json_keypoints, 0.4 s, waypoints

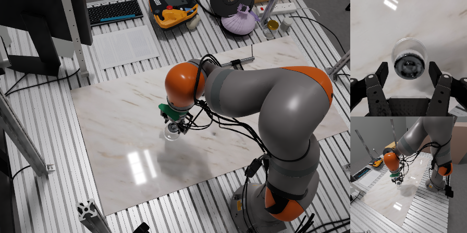R 423 236 85, 1 0 -100, -86 -51 0, 70. Camera -64 549 1348, 38 -24 -90, -33 -94 11
{"arm": {"points": [422.3, 235.8, 205.4, 461.6, 258.5, 85.6, 384.4, 212.9, 85.2]}}

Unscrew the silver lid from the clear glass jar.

{"arm": {"points": [421.3, 235.9, 201.1, 457.9, 251.8, 81.4, 386.4, 220.0, 80.8]}}
